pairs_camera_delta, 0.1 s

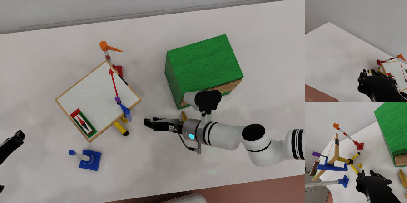R -1 58 891, -67 -9 74, 74 -6 67, 28. L -314 86 706, -4 -28 96, 82 -55 -13, 27. Camera 935, 0 -26 -97

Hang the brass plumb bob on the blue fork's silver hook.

R: position x=+9 y=+0 z=-2 rotation rx=-5.9 ry=+1.5 rz=+6.7 grip=+1
